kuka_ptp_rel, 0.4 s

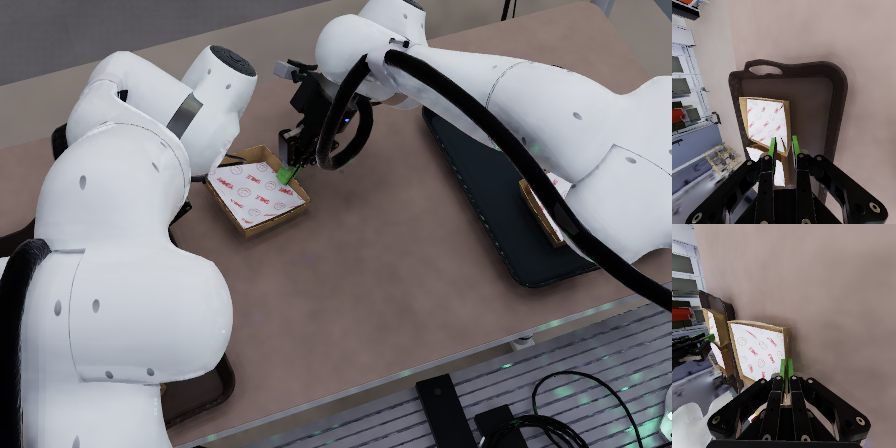R joints -117 -44 141 -88 75 114 -20, 557 99 26, -17 62 -77, 21 -74 -64, 7. L joints 7 8 -28 -122 36 106 -45, 489 367 77, -9 58 -81, 11 -81 -58, 28. Camera -222 307 1134, 50 -19 -84, -34 -94 1

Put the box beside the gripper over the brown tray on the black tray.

R: PTP_REL {A1 0.52, A2 0.23, A3 -0.17, A4 0.18, A5 -0.17, A6 0.06, A7 0.70}
R: GRIP(7.5)
L: PTP_REL {A1 -0.04, A2 -4.72, A3 -0.14, A4 -1.32, A5 -2.65, A6 -1.81, A7 2.59}
L: GRIP(85.4)
